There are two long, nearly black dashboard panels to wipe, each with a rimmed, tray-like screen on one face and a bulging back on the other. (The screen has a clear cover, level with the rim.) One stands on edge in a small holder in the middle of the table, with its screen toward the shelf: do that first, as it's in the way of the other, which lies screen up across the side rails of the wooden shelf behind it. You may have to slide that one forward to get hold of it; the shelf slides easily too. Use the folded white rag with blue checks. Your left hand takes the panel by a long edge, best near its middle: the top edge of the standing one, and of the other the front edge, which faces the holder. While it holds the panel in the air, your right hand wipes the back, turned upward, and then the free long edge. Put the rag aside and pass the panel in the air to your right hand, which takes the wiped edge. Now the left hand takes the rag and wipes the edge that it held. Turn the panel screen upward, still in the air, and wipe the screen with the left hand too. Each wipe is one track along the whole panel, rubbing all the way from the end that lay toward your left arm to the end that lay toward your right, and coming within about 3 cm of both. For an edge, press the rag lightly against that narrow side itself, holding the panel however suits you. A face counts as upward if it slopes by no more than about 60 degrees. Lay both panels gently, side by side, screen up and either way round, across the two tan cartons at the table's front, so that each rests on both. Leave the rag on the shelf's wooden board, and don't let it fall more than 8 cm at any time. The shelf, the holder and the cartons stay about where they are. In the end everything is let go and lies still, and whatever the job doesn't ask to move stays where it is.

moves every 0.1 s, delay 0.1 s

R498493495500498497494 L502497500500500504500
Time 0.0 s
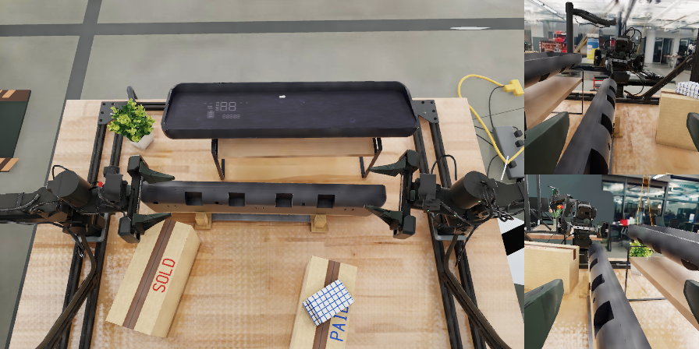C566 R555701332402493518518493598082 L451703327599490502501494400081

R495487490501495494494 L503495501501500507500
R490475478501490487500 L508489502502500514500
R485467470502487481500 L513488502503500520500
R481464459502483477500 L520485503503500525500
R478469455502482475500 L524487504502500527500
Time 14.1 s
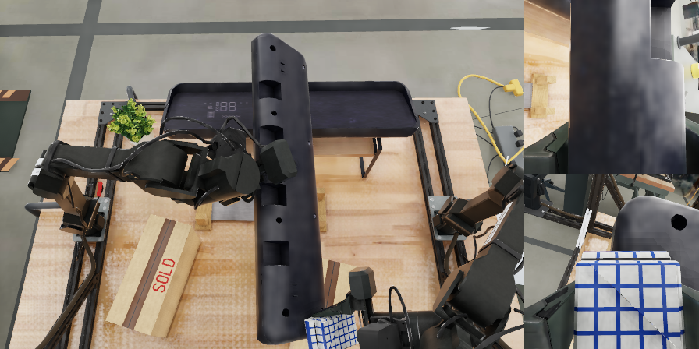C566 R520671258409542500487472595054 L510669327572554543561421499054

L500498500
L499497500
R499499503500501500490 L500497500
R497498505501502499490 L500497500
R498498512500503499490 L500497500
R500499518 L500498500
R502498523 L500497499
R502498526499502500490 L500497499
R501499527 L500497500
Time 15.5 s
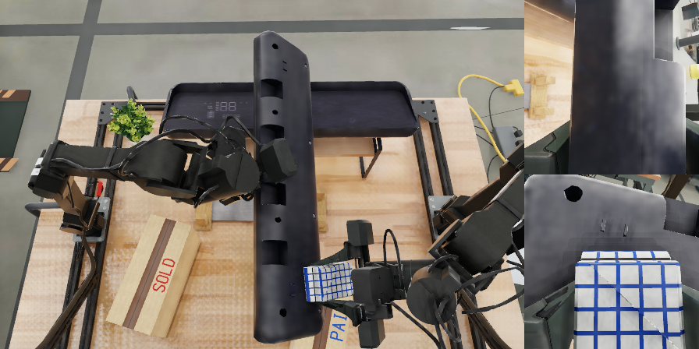C566 R520670279410544505493475597054 L510669328572554544561420499054

R500500526499502500490
R500500527499502499490
R500500527499502500490
R500500526499502500490
R500501526499502500490
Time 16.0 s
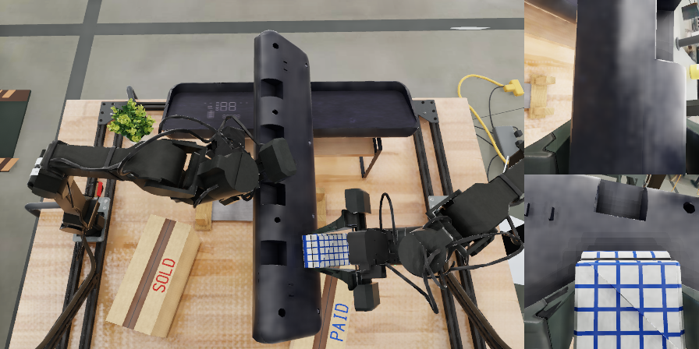C566 R520670292411545506496477597054 L509669328572554544560420499054

R500499527498502500490
R500500527499502500490
R500500527499502500490
R500500526499502500490
R500500527499502500490
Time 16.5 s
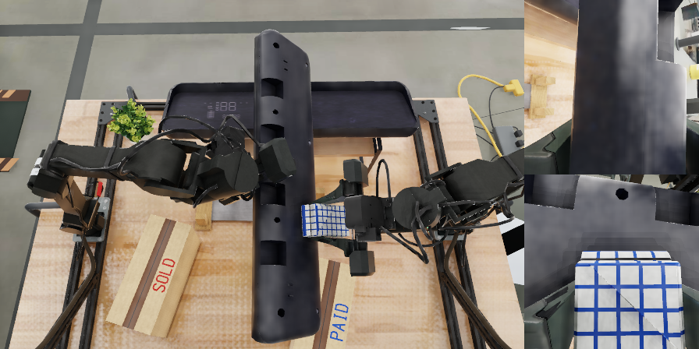C566 R520669305411545508499480598054 L509669328572554544560420499055

R500500527499502500490
R500501527499502500490
R500500525499503500490
R500500523
R499500519499502499490
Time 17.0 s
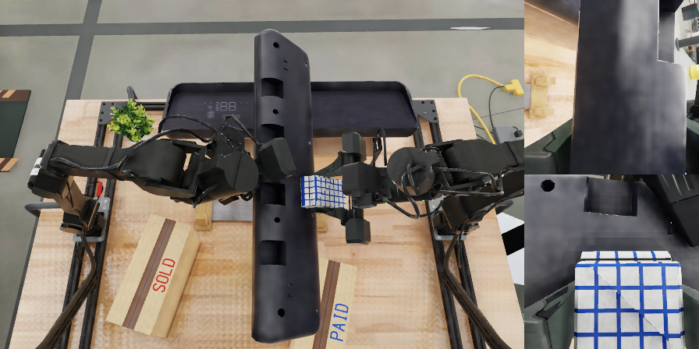C566 R520669317411545509502483598054 L509669328572554544560420499055

R499501515
R500501511
R500501507
R499502504
R499502502
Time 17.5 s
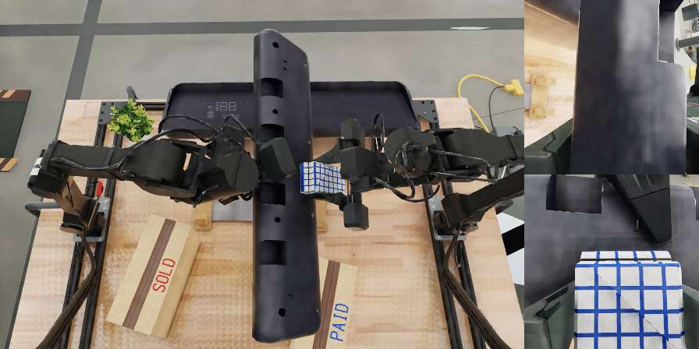C566 R520669323411545509502484599054 L509669328572554544560420499055

R500501502
R500501502
R500501502
R499502502
hold
R500501502
R500501502
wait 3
R500502501
R500501502
R500502501
R499502501
R499502502
R500501502
R500499502501503499490
R500497502501504499490
R500498505501503499490
R499499507
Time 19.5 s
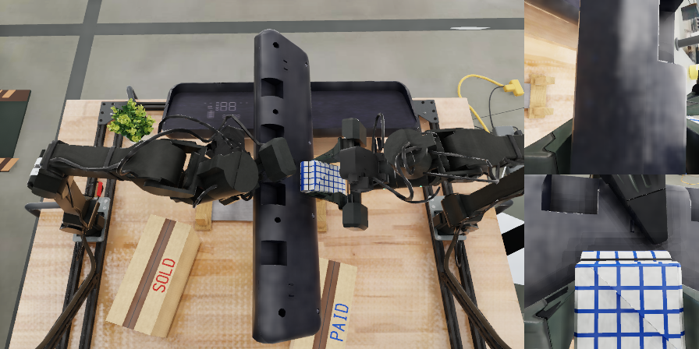C566 R520668323412546512505483598054 L509668328572554544560420499055

R499500510
R500500513500501500490
R500501516499502500490
R500500517
R500500520499502500490
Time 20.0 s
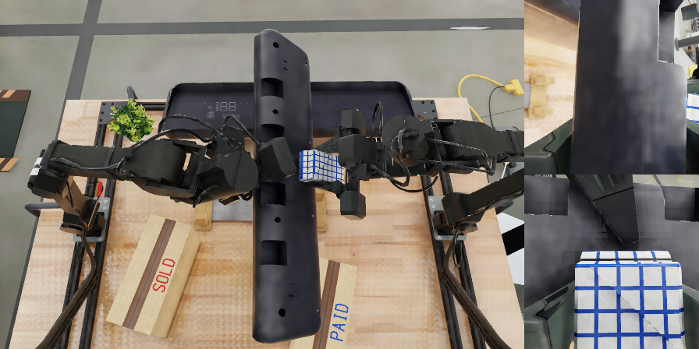C566 R520667329412546513507484598054 L509669328572554544560420499055

R499499522
R499500525499502500490
R499500525499502500490
R499501525
R498500526499502499490
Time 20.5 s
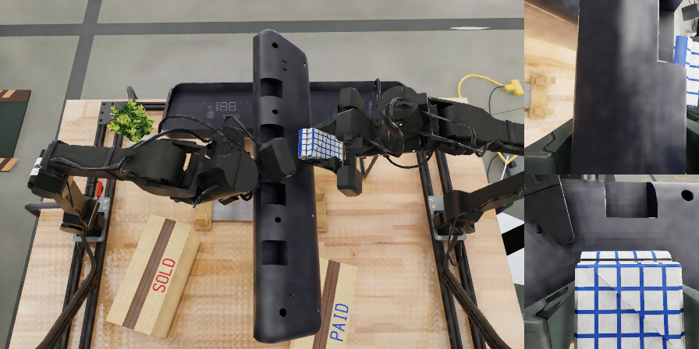C566 R520667340412546515509486599054 L509669328572554544560420499055

R498501526499503499490
R499500527499503500490
R498501527
R497500527499502500490
R498501527
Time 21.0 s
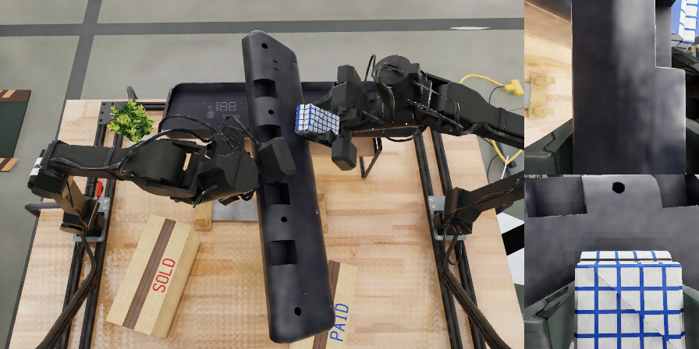C566 R519667353413546516512488599054 L509669328572554544560420500055

R498500526499502500490
R497501526499502500490
R497500526498502500490
R497500526
R497500526499502499490
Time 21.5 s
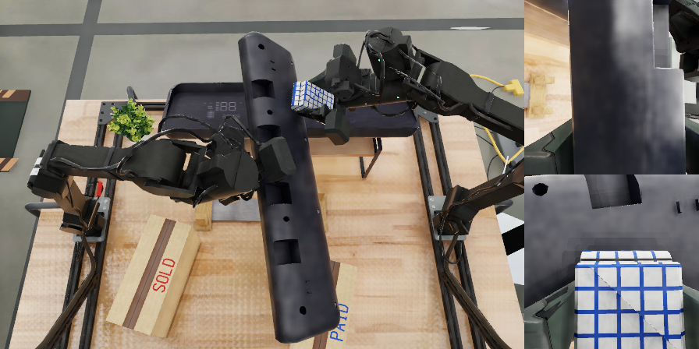C566 R518667366413547518516491598054 L509668328572554544560420500055

R497501527
R498500527499502500490
R497500526499502500490
R497498525499502500490
R497499526499502500490
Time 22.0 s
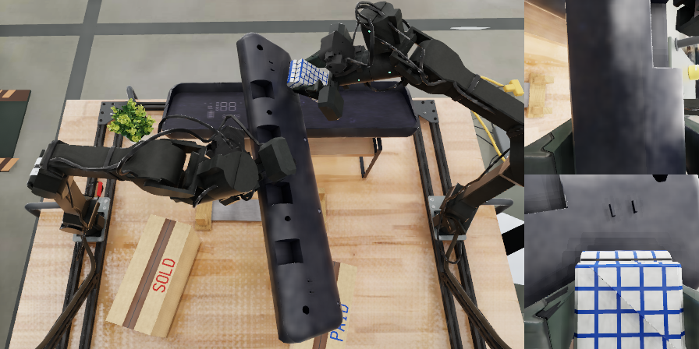C566 R516667379414548520519493598054 L510668328572554543560420500056

R497499526499502500490
R496499526499502500490
R496499526499502500490
R496500526499502500490
R495501526499502500490
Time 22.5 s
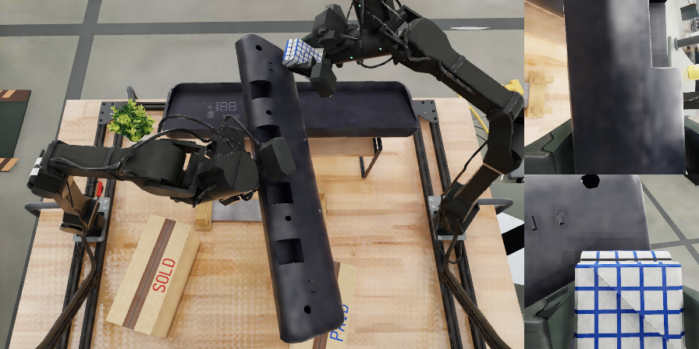C566 R514667394415549522523495597054 L510668328572554543560420500056

R494502523
R494503521499501501490
R495504514
R497504509
R498502504
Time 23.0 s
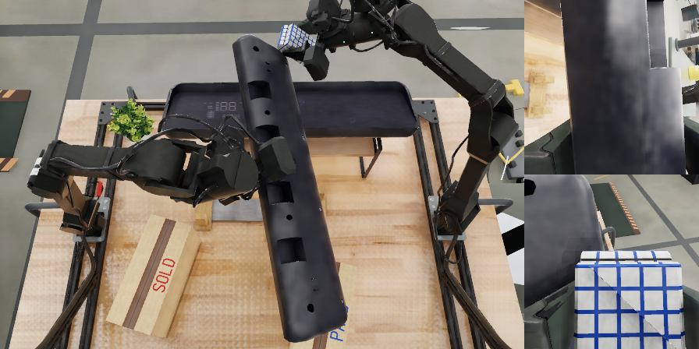C566 R512668402415548522524497597054 L509669328572554544560420501056

R499501503
R500501502
R500502502
hold
hold
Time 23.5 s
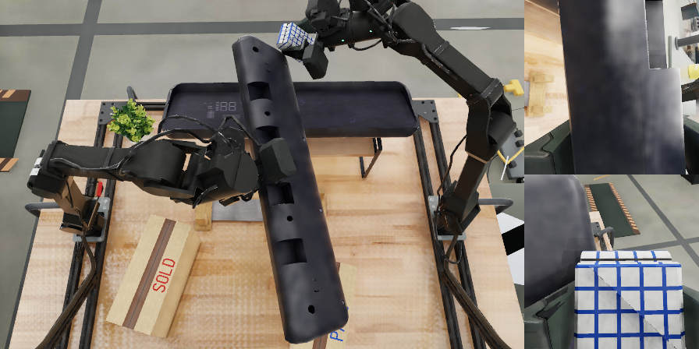C566 R512669403415548523524497597054 L510668327572554543560420500057

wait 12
R499501501
R498502503
R497503506
R496502509
R501503508499498500490
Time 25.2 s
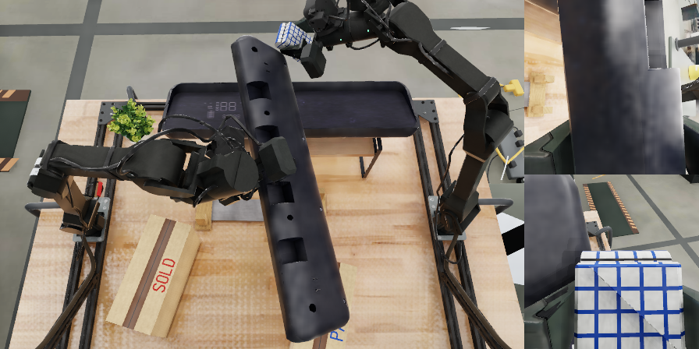C566 R511670405415548523525497597054 L510668328572554543560420500057

R508502505499496500490
R521507492498490500490
R531512482498486501490
R537519468497483501490
R540522460496483501490
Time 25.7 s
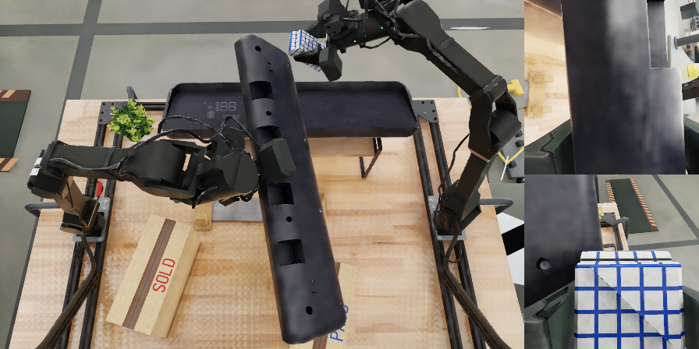C566 R520675401413549508510501600054 L510668327573554543560420499056

R534517451497487500490
R528510446498493500490
R520501439499499499490
R516498436500503499490
R513497435500504499490 L501499501500501499490
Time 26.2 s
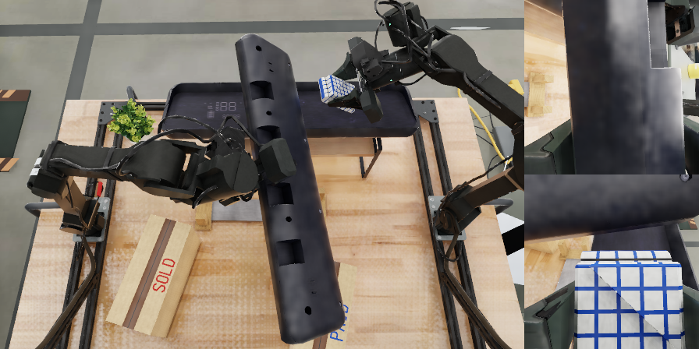C566 R534681375413550493495505600054 L510668327573554543560420499056

R513499436500505498490 L501498502500502499490
R511500435500505498490 L501497502500503499490
R510501435500505499490 L500496502500504498490
R509502435500505499490 L501496503500505498490
R508503435500505498490 L501495503500505498490
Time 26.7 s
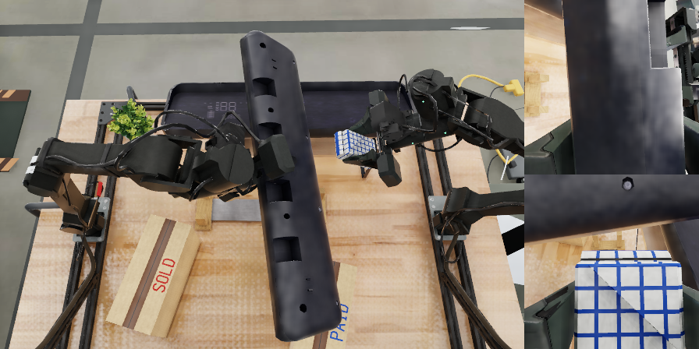C566 R540681341415553500502504600054 L510667328576552540558418497056

R505504435499506499490 L501495503500505498490
R502504436498507499490 L500496503500505498490
R497504436495510500490 L501495503499505498490
R494502436494512501490 L501495503500505498490
R492503437493513501490 L501496503500504498490
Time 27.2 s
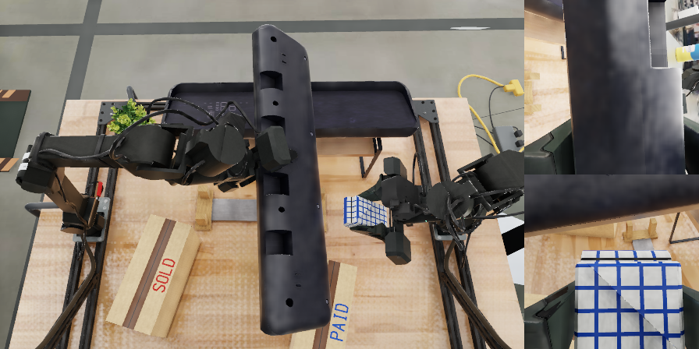C566 R541683307416554508514507599054 L510665330580550533555417493056

R490504436492513500490 L501496502500504498490
R488504436491513500490 L501498500
R487505436491513500490 L500499500
R487504443492512501490
R487501450493510501490
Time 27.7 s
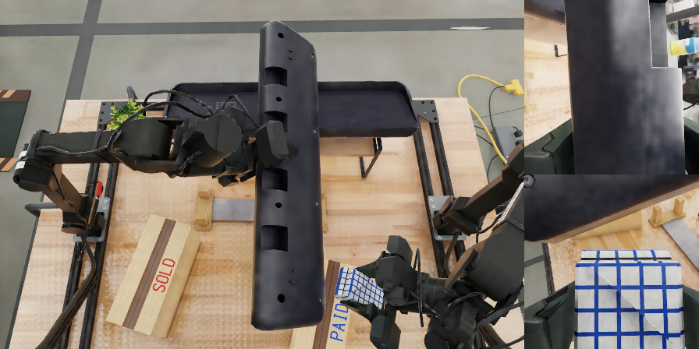C566 R536686275419556520535519592054 L511664331582549529553416492056

R487498465496507500490
R488495476497504500490
R491494488
R493496493
R496497498
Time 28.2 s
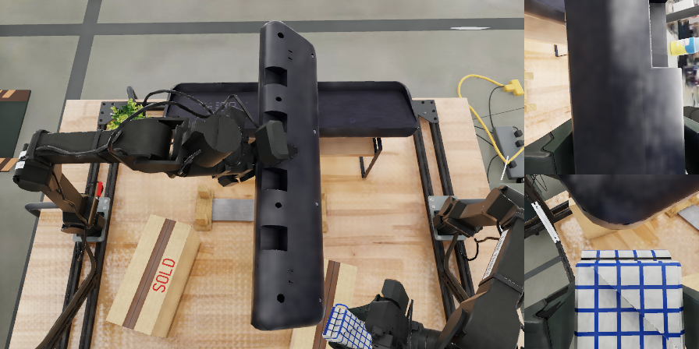C566 R531685260421557524543524587054 L511664331582549529553415492056

hold
hold
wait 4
R489504504501502506490
R479508508501503513490
R482505506501502509490
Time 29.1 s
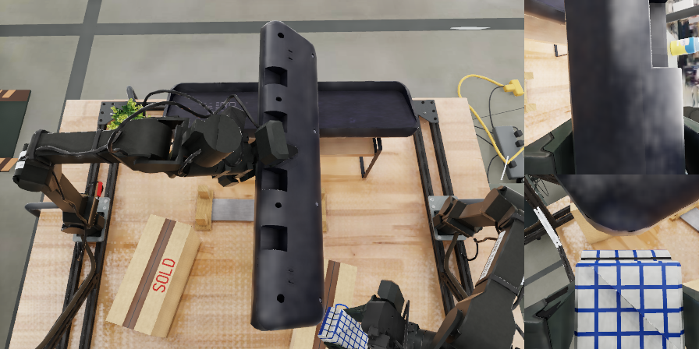C566 R527686261418552525543526586054 L511664331582549529553415492056

R491499502500501503490
R498496500
hold
hold
hold
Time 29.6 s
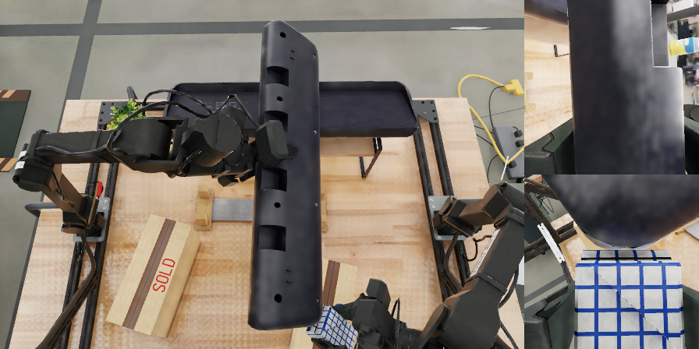C566 R524686262416548526543528586054 L511663331582548529553415492056

R496501500501501500490
R493500500
R495500500
R498500501
hold
hold
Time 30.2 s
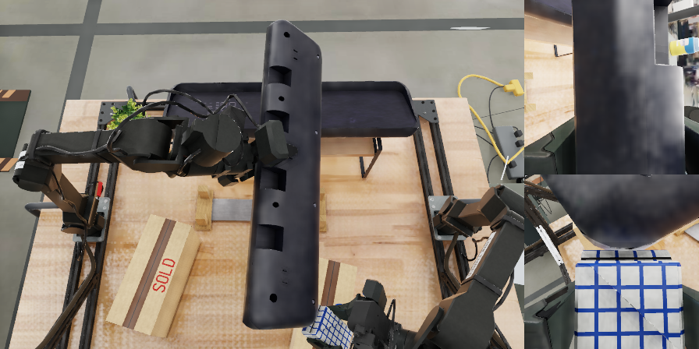C566 R522686262416547527544527586054 L511663331582548529553415492055

R498503500502501500490
R496504500503501500490
R497503502505496500490
R500502504507491499490
R502502507509490499490
R503502509508491500490
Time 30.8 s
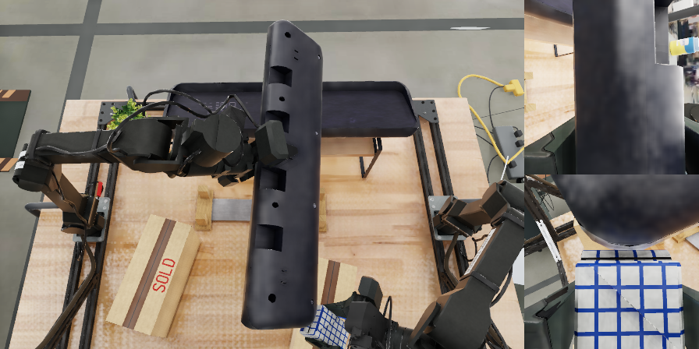C566 R521688263415546525537520591054 L511663331582548529553415492055

R503502512508490500490
R503501514509489499490
R502501515508490499490
R502501515506492499490
R502501515505494500490
